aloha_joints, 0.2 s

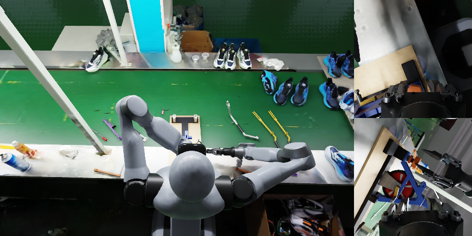R joints -154 -28 65 94 -67 -5 64, 324 -114 137, 3 100 -6, -52 7 85, 39. L joints 122 80 -79 -128 -89 40 -3, 239 -21 95, 3 -13 -99, -94 33 -7, 46. Camera -192 33 1330, 54 2 -84, 3 -100 -1
[2.134, 1.399, -1.378, -2.241, -1.560, 0.701, -0.054, 0.52, -2.687, -0.489, 1.128, 1.645, -1.170, -0.079, 1.122, 0.43]

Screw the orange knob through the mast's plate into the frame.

[2.124, 1.404, -1.372, -2.232, -2.309, 0.444, -0.645, 0.53, -2.687, -0.489, 1.128, 1.645, -1.170, -0.079, 1.122, 0.43]
